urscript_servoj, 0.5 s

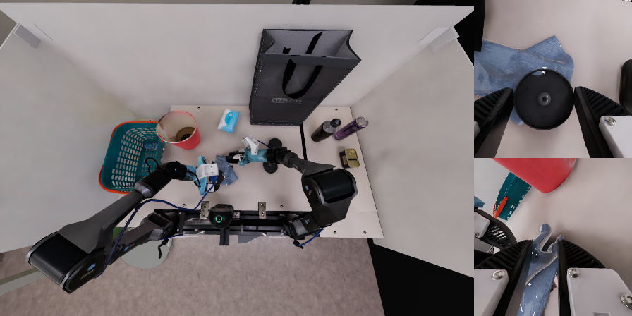R joints 15 113 -49 95 58 -98, 304 14 54, 9 90 -42, 64 -37 -67, 29. L joints -25 81 -39 -39 43 83, 202 76 54, 4 -50 -86, -99 -13 3, 72. Camera 110 -25 690, 28 0 -96, 1 -100 0
servoj([0.2618, 1.9677, -0.8521, 1.6576, 1.0086, -1.7118]) # right
rq_move(176) # right
servoj([-0.4443, 1.4142, -0.6857, -0.6734, 0.7544, 1.4492]) # left
rq_move(61) # left

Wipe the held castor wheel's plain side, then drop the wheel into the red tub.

servoj([0.2682, 1.9768, -0.8441, 1.6453, 0.9894, -1.7153]) # right
rq_move(180) # right
servoj([-0.3693, 1.5334, -0.8096, -0.6846, 0.7655, 1.4941]) # left
rq_move(106) # left
